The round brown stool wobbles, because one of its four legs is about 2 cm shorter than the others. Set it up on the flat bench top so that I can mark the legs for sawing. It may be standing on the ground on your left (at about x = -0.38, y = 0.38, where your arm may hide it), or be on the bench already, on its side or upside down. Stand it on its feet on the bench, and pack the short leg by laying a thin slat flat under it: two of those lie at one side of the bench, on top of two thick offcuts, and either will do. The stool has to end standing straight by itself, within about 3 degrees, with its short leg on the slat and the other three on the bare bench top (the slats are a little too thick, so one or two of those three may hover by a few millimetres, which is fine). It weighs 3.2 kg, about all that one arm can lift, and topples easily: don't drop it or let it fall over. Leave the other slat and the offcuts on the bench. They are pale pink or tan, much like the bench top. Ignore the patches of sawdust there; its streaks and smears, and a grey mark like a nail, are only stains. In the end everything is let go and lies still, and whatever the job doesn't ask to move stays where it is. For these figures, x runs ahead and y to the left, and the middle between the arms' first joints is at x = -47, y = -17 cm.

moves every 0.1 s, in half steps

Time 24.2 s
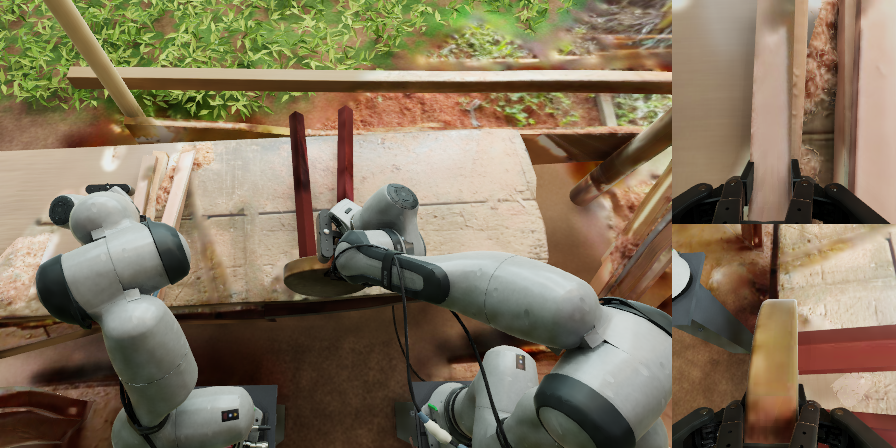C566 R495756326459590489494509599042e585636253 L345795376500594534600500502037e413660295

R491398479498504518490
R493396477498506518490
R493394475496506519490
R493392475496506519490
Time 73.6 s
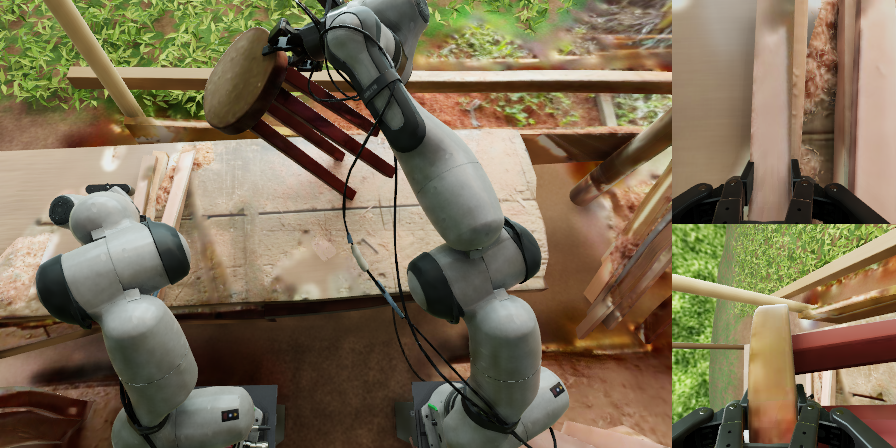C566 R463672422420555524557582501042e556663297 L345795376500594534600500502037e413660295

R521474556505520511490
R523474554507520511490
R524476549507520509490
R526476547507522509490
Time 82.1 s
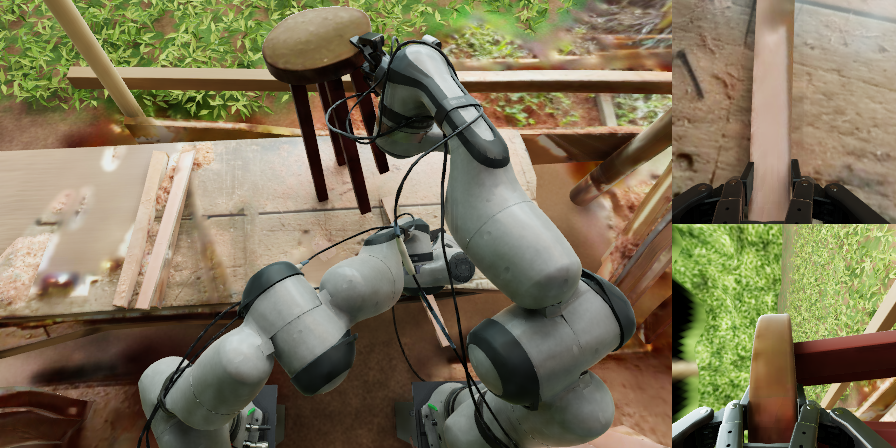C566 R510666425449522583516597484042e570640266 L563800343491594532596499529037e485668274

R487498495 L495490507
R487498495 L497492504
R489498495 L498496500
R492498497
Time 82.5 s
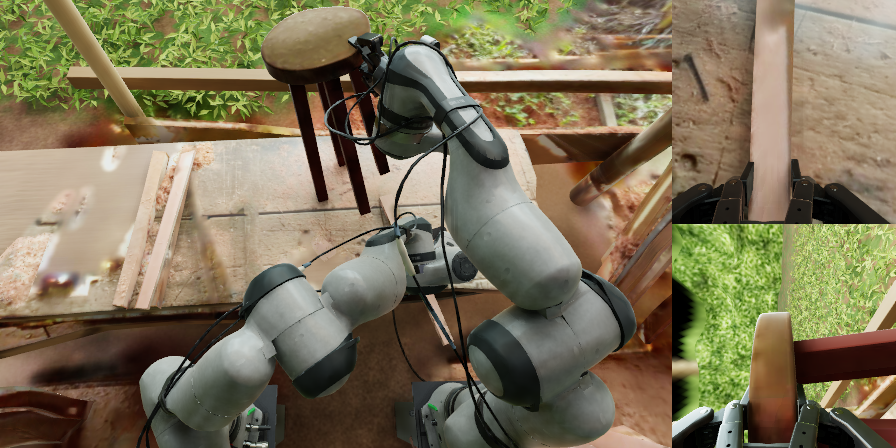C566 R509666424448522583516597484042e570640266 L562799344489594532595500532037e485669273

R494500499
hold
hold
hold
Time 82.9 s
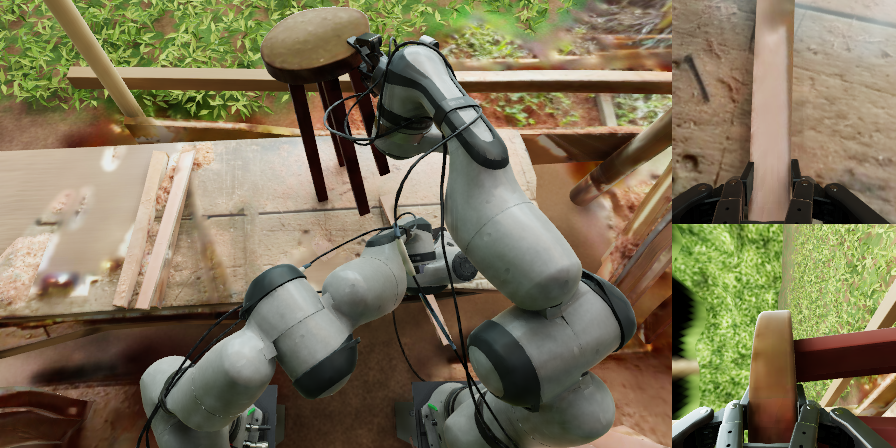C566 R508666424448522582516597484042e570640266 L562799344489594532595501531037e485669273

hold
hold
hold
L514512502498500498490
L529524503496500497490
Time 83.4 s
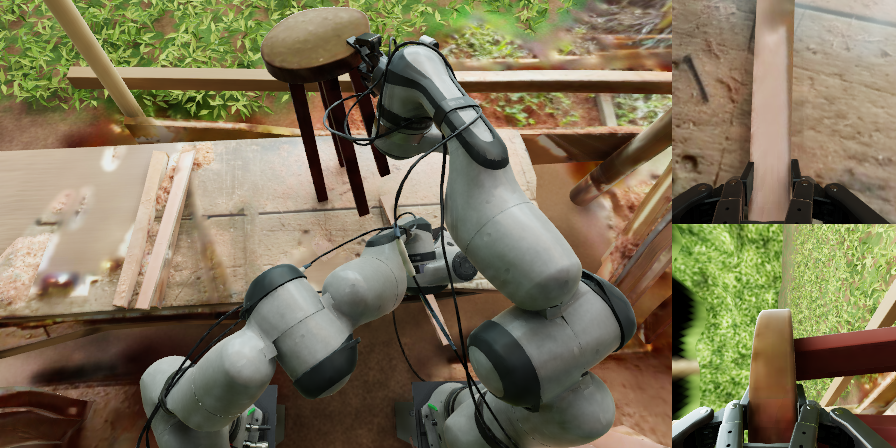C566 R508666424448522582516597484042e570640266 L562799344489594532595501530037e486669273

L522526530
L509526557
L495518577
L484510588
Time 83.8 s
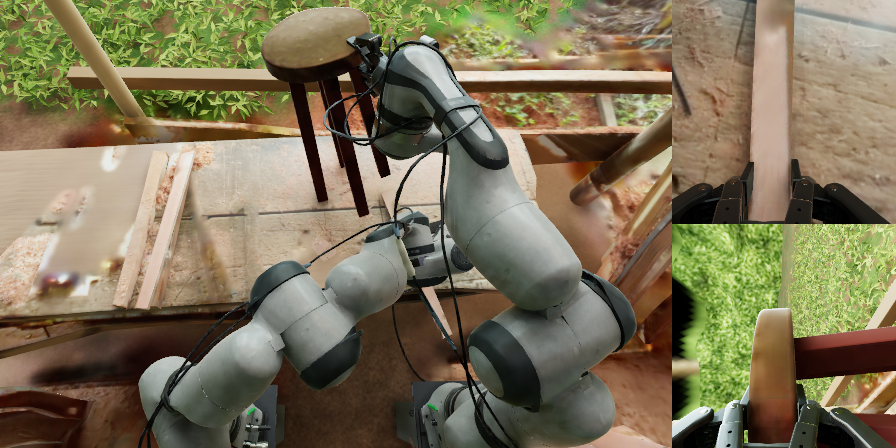C566 R508666424448522582516597484042e570640266 L563802351490595531595501530037e487674277

L480506589
L482504585
L483504579
L485504576
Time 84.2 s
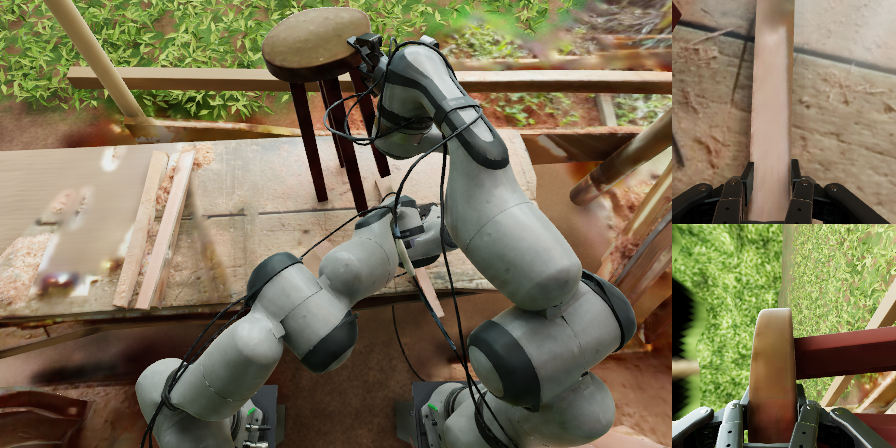C566 R508666424448522582515597484042e570640266 L559802364490595531595500530037e485677283

L488508568
L489512562500500500490
R512502497 L494516549
R523504489502500502490 L495518541502500502490
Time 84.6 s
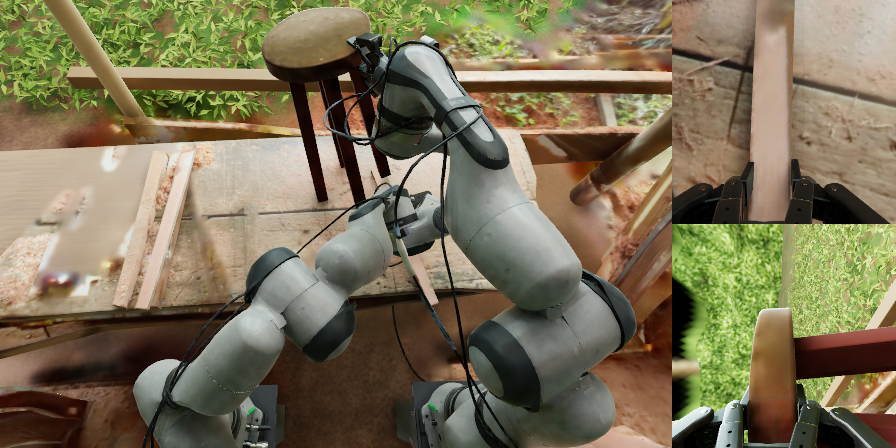C566 R508666424448522582515598484042e570639265 L556804373490594531595500530037e485681286

R544508477506500503490 L499514526
R562512466509500505490 L502508516
R578516458509500507490 L503504508
R585520454509500507490 L503504506
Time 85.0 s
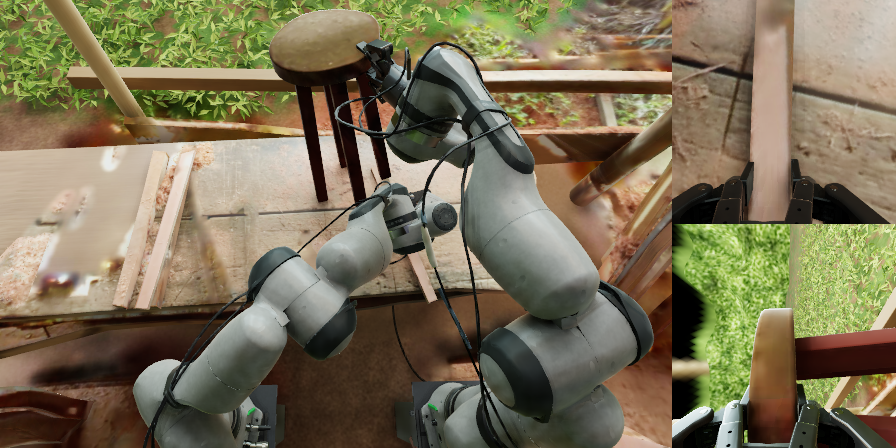C566 R513667421448517583512598487042e572638262 L556805375489594532595501530037e485683287

R589522451509498509490 L500504504
R591524451509498509490 L500504502
R589526453509500509490
R587528453509500509490
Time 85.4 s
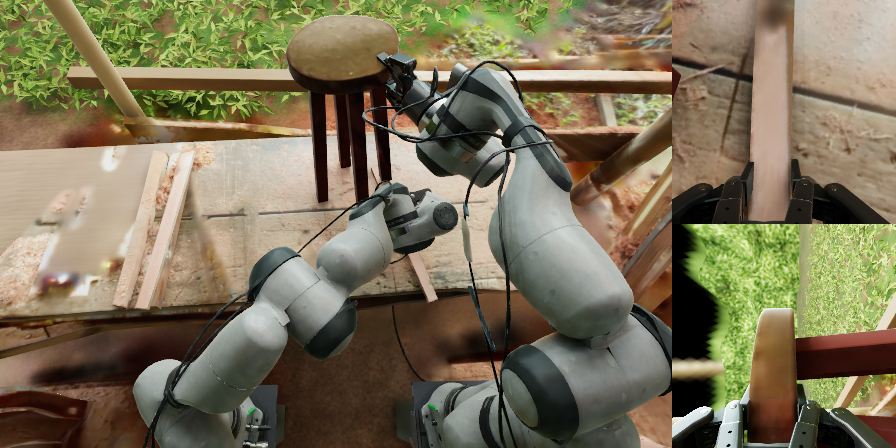C566 R525669415447509584505600492042e579636254 L556805376489594532595501530037e485683287

R572526459509500507490
R556524463506498503490
R540520463506498501490
R530518462506498499490
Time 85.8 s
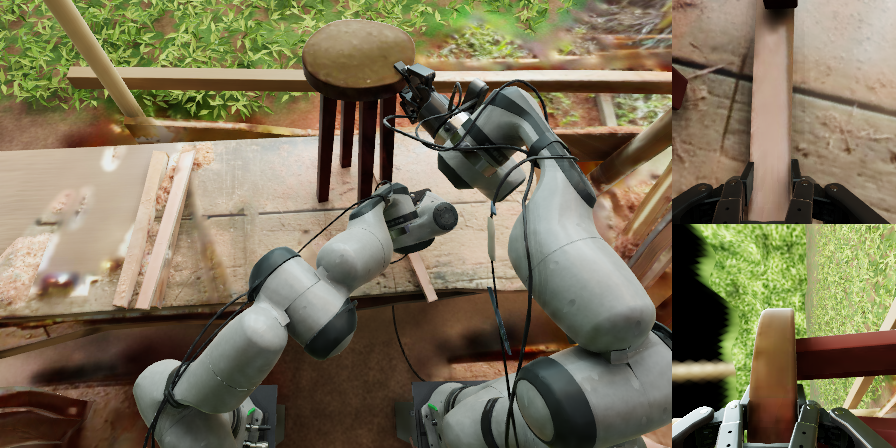C566 R533671411447504585500600495042e582635250 L556805376489594532595501530037e485683287

R521516459508498497490
R519514457508498497490
R515514456508498497490
R513512454510498497490
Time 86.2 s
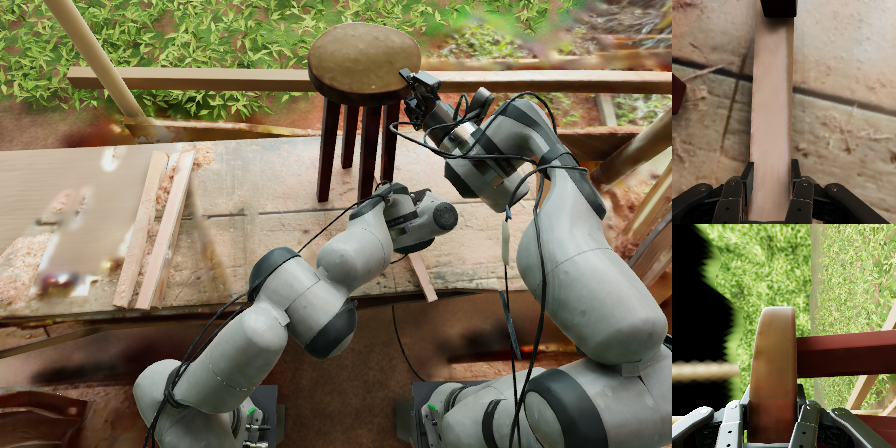C566 R535671408447502585499600497042e584635246 L556805376489594532595501530037e485683287

R510512463508496497490
R507510471506496497490
R506510481503496496490
R504508485
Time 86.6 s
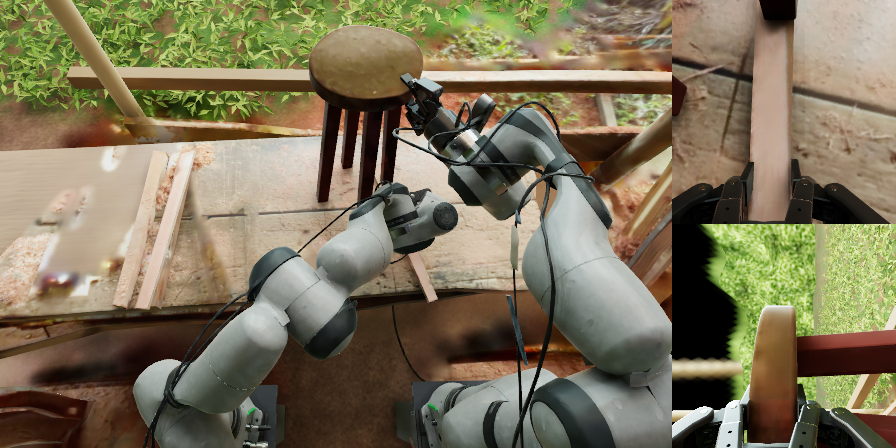C566 R536672405447500585498600499041e585635243 L556805376489594532595501530037e485683287

R505508489
R505508489
R503508490
R503508492
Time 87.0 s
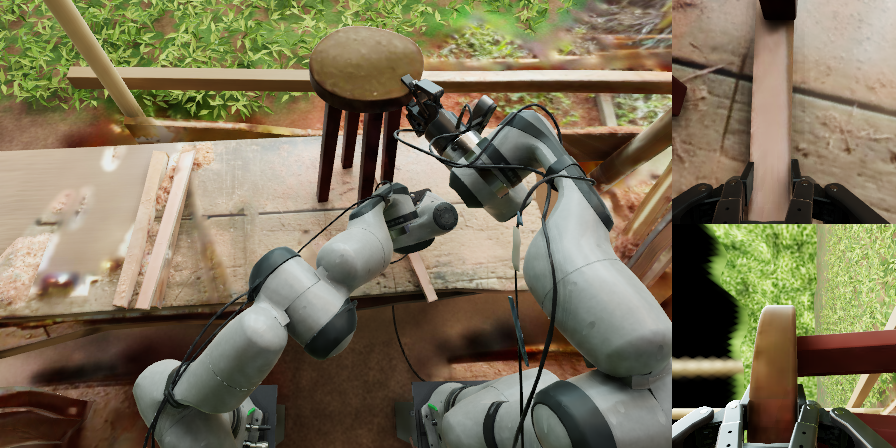C566 R536672404446499584498600500041e586635243 L556805376489594532595501530037e485683287

R502508496
R502508498
R502506500
R502506502
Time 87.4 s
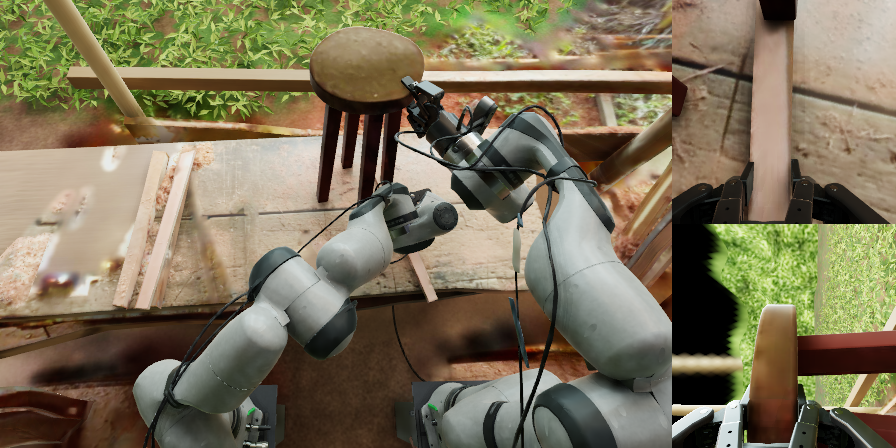C566 R536672403445499584500600501041e586635242 L556805376489594532595501530037e485683287

R500506502
R500506504
R500506504
R500506504
R500506504
R500506504
R500506504
R500506504498502500540 L498502500500500500533
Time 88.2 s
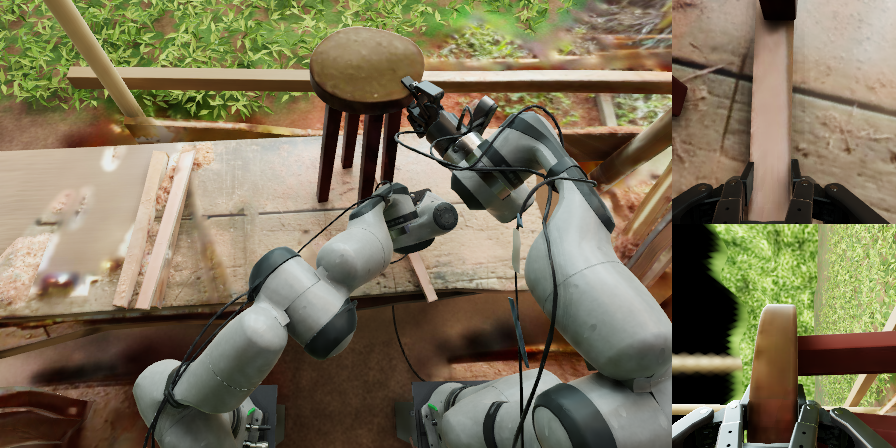C566 R536672403445499584500600501041e586635242 L556805376489594532595501530037e485683288

R500506504498502500540 L498502500500500500533
R500506504498502500540 L498502500500500500533
R502512502496502500540 L502500500502500498526
R504520502496502500531 L506492499502500498517
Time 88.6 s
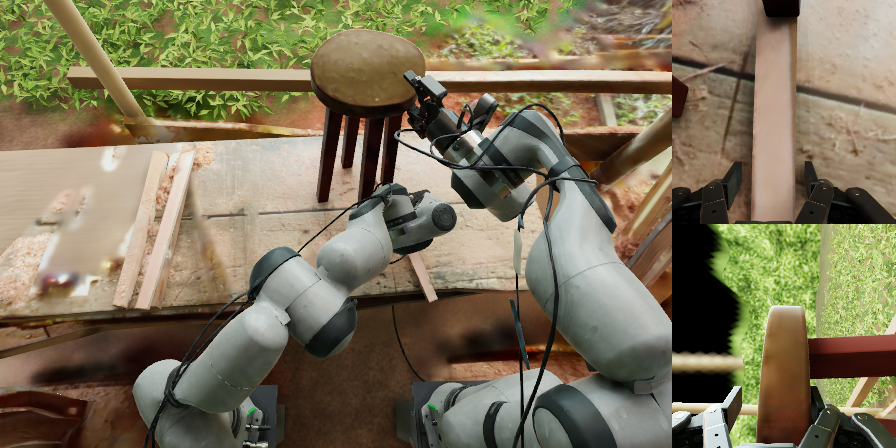C566 R536670403445499584501600502072e586635242 L556806376489594532595502530066e485684288

R504522502496502500522 L506488499502500496508
R502520502496502500513 L504490500
R502516502 L502492498
R500512502 L498492496
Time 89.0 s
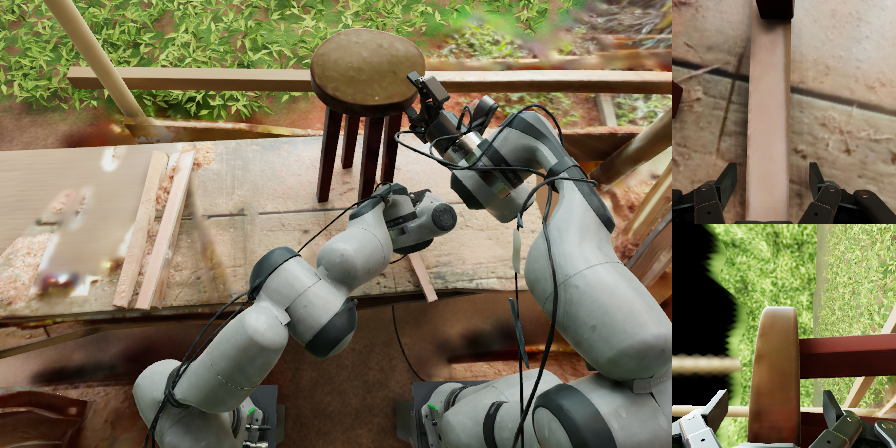C566 R536672403446500584501600500089e586635242 L557806376490594532596500529070e485684288

R500506502 L496494497
L496494497
L495496495
L495498495
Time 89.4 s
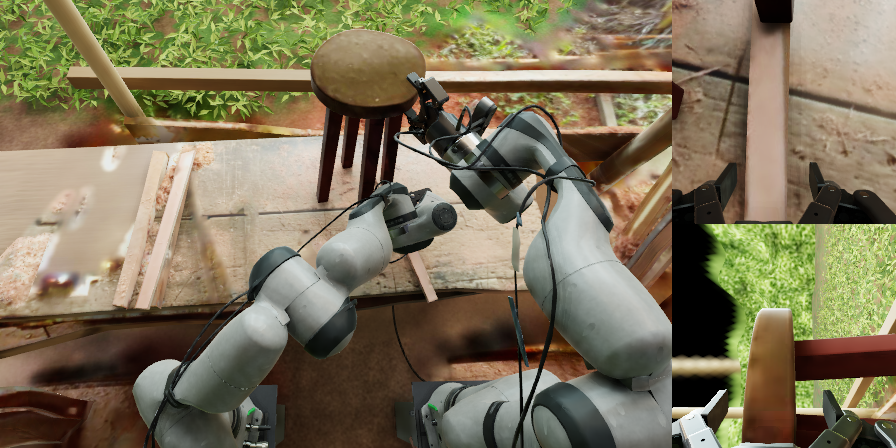C566 R536673403446501584500600500089e586635242 L557805377490594533595500530070e485684288

L493500493
L495502493
L495502495
hold
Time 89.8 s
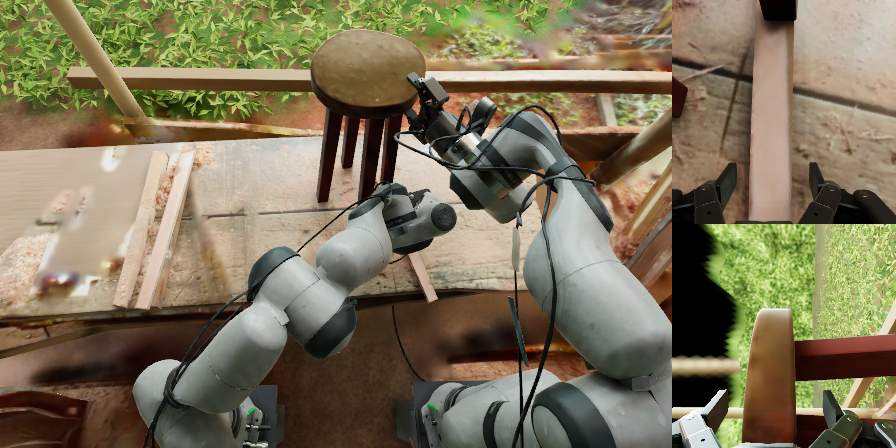C566 R536673403446501584500600500089e586635242 L556805376490594532595500530070e485683288

L501486494
L505474491
L503454475
L499442458
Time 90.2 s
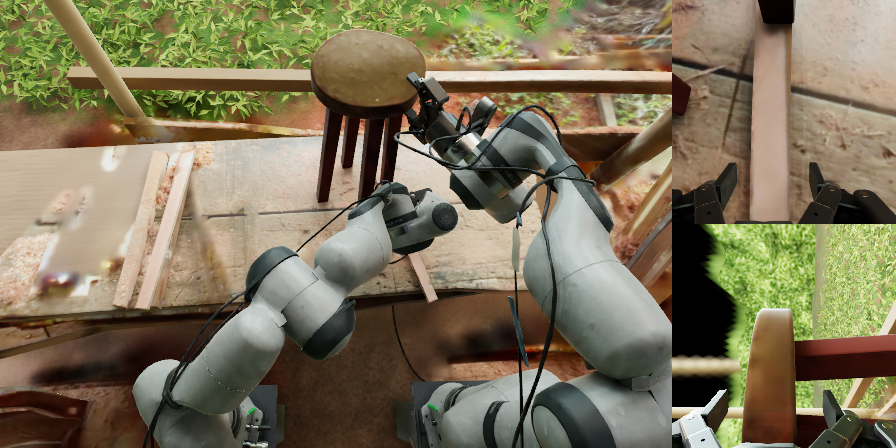C566 R536673403446501584501600500089e586635242 L557802375491594532596499530070e484680286

L486444437
L477450422
L473462425
L472470437
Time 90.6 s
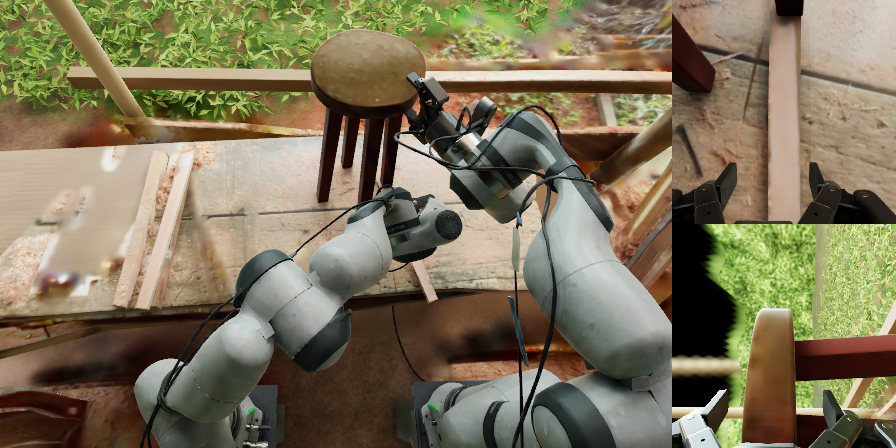C566 R536673403446501584501600500089e586635242 L556795365491594532595499530070e482671281

L479482462
L484490484
L490496497
L495498505
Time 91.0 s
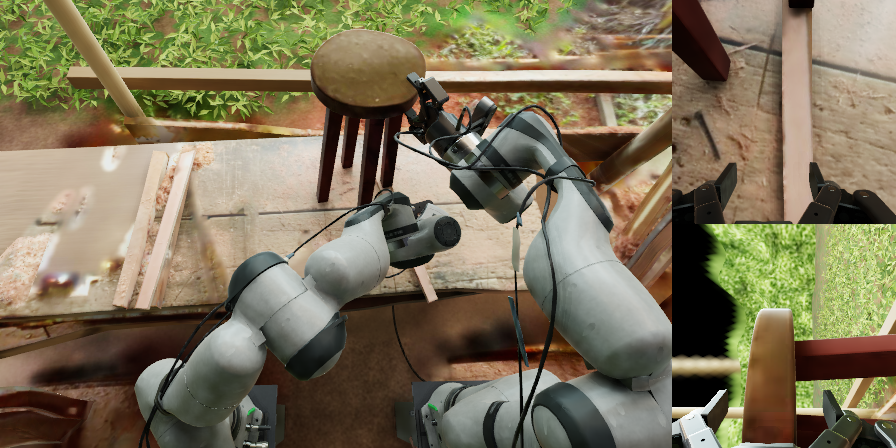C566 R536673403446501584501600500089e586635242 L554793360490595531595500530070e480667279

L499498508
L499498510
L501498510
L503498506
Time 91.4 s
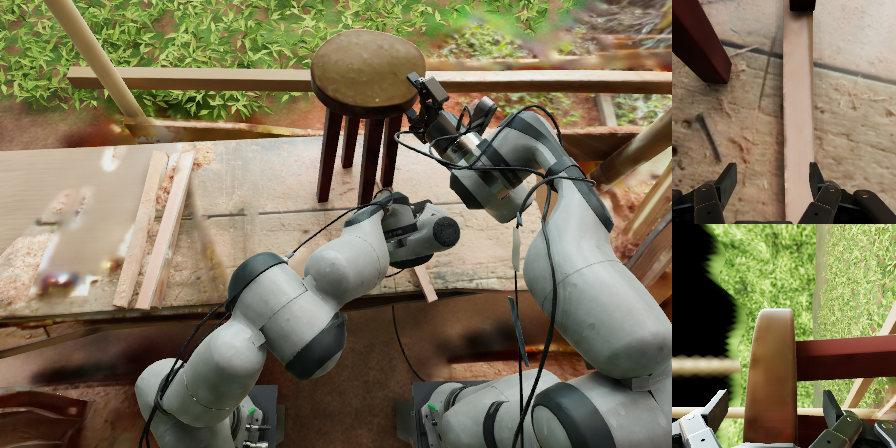C566 R536673403446500584501600500089e586635242 L553793361490594532595500530070e480667279

L502500504
L504500502
hold
hold
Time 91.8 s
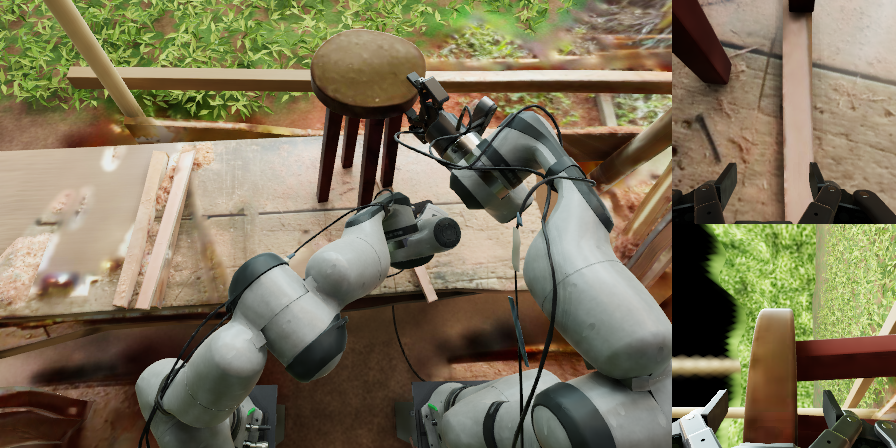C566 R536673403446500584500600500089e586635242 L554793361490594532595500530070e480667278

hold
L502500504
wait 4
R507500487
R515500476
R531500452
R544500428
R554494411
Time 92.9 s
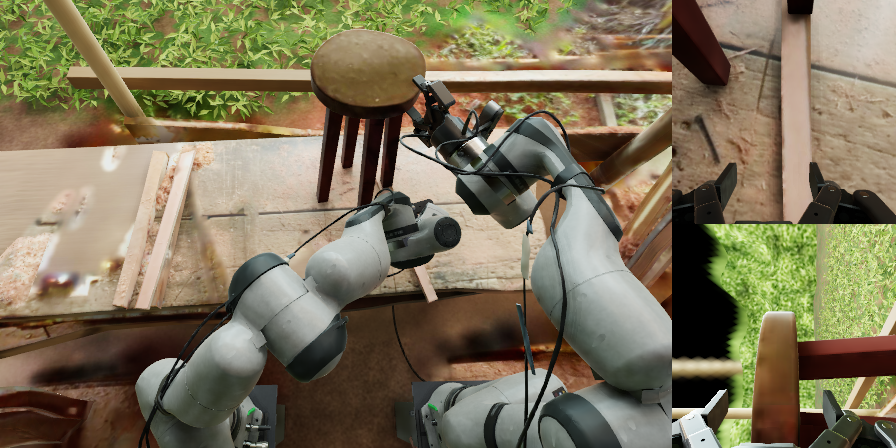C566 R539672401447500585500600500089e587635239 L554792361490594533595500530070e480667278

R555486401
R547484408
R539488419
R523498443
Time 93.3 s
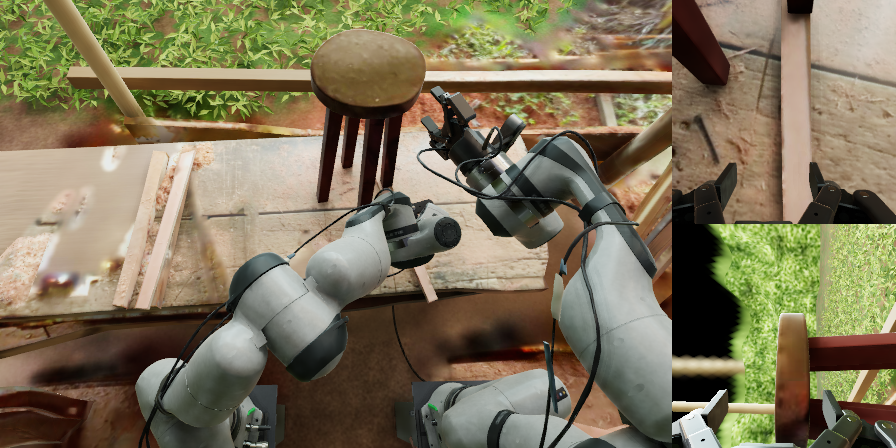C566 R546668389447498585500600502089e593637226 L554793361490594533595500530070e481667278

R512506462
R506514479494498499500
R503516488494498499500
R503516492494498499500
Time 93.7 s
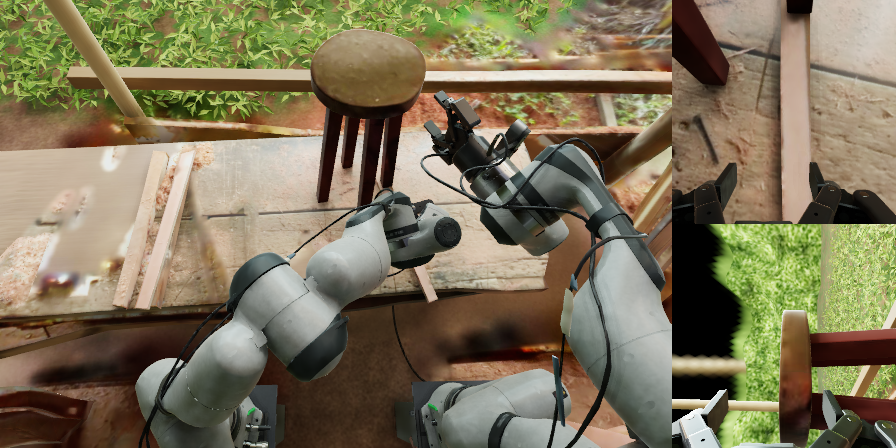C566 R547667386447498585499600502089e594638223 L554793361490594533595500530070e481667279

R503514494494498499500
R503510494
R503504496
R503500496
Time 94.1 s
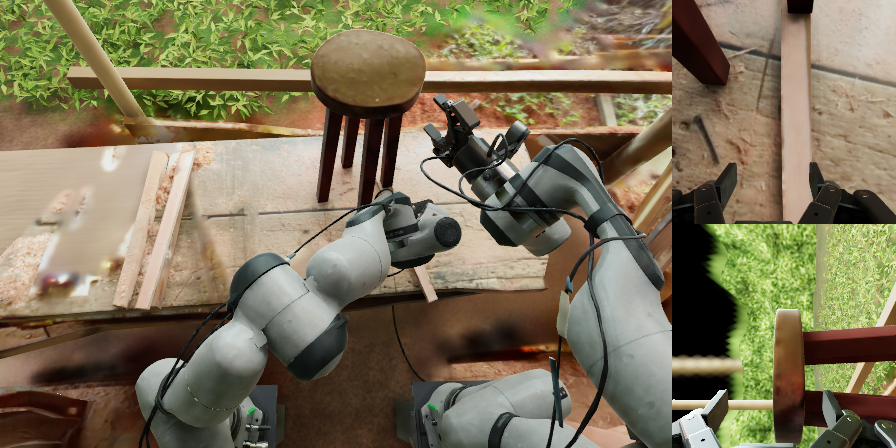C566 R547669386446500584500600500089e594638223 L554793361490594532595500530070e481667279

hold
hold
hold
hold
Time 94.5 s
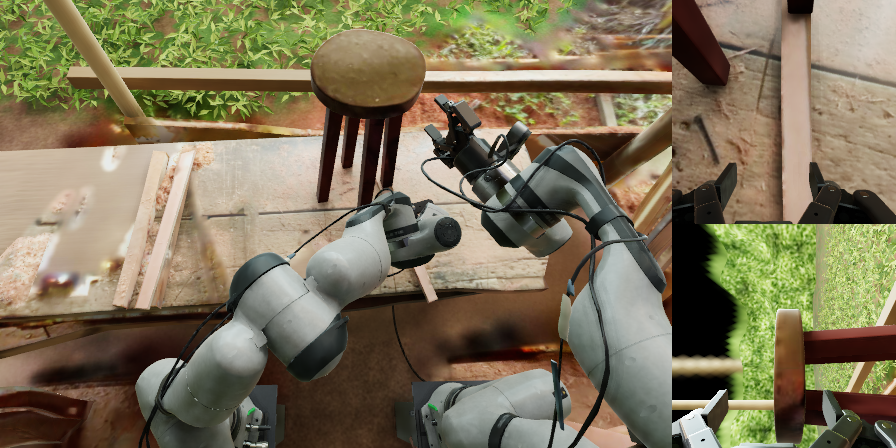C566 R548669385446500584500600500089e594638222 L554793361490594532595500530070e481667279

hold
hold
hold
hold
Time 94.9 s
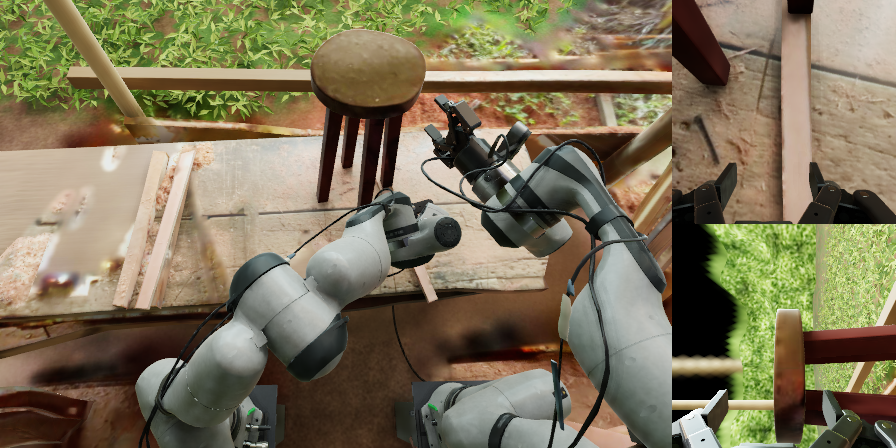C566 R548669385446500584500600500089e594638222 L554793361490594532595500530070e481667279

hold
hold
hold
hold
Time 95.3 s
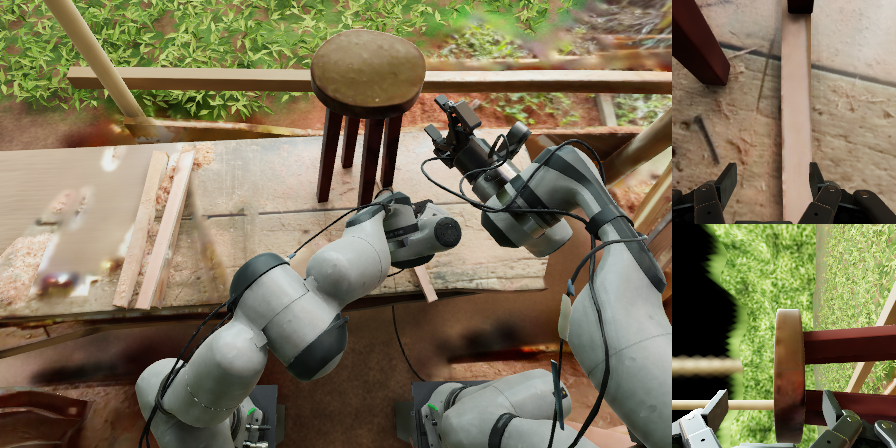C566 R548669385446500584500600500089e594638222 L554793361490594532595500530070e481667279

hold
hold
hold
hold
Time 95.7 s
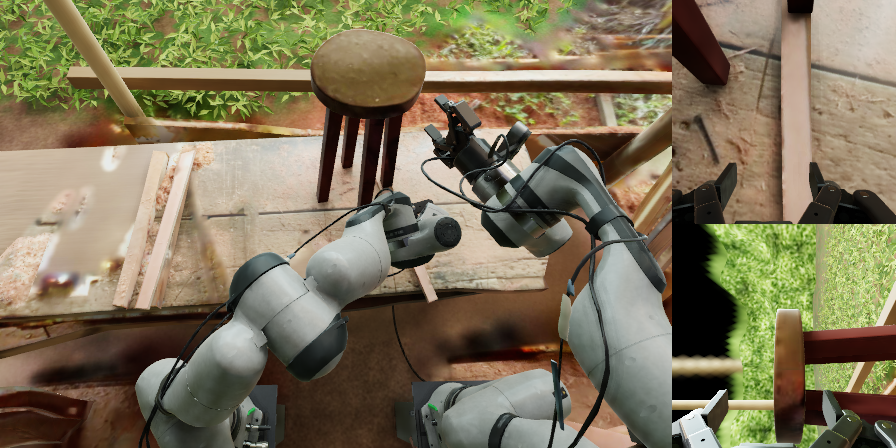C566 R548669385446500584500600500089e594638222 L554793361490594532595500530070e481667279

done
